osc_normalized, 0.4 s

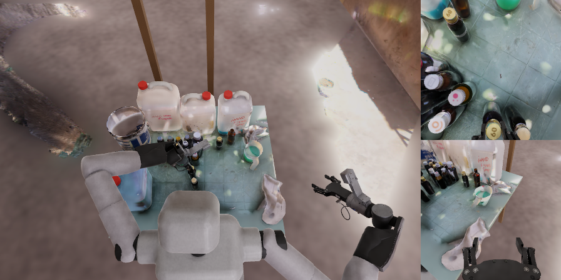R 264 -522 300, 70 42 -58, 51 -86 -2, 70. L 410 66 125, 12 -19 -97, -86 -51 0, 28. Camera -81 -38 1298, 49 0 -87, -1 -100 -1

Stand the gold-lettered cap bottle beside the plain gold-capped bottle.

[0.000, 0.000, 0.000, 0.000, 0.000, 0.000, -1.00, -0.018, -0.030, -0.044, 0.000, 0.000, 0.000, 1.00]
